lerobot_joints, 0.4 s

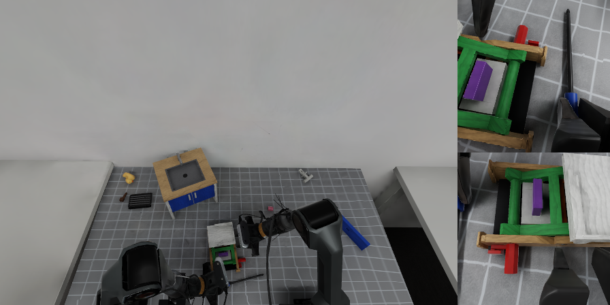R joints 22 118 -41 -89 -36 16, 241 -65 26, -4 62 -79, 99 15 7, 34. L joints -74 116 -22 -1 -36 -3, 91 -10 16, 16 -57 -80, -96 -27 0, 12. Camera -78 -27 965, 63 1 -78, 1 -100 0
{"right_j1.pos": 22.1, "right_j2.pos": 118.4, "right_j3.pos": -40.7, "right_j4.pos": -89.3, "right_j5.pos": -36.4, "right_j6.pos": 15.8, "right_grip.pos": 35, "left_j1.pos": -74.0, "left_j2.pos": 115.8, "left_j3.pos": -21.8, "left_j4.pos": -1.0, "left_j5.pos": -36.1, "left_j6.pos": -2.5, "left_grip.pos": 12}

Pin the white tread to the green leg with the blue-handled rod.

{"right_j1.pos": 22.1, "right_j2.pos": 118.4, "right_j3.pos": -40.7, "right_j4.pos": -89.3, "right_j5.pos": -36.4, "right_j6.pos": 15.8, "right_grip.pos": 34, "left_j1.pos": -72.8, "left_j2.pos": 108.4, "left_j3.pos": -21.8, "left_j4.pos": 1.3, "left_j5.pos": -28.5, "left_j6.pos": -2.5, "left_grip.pos": 0}
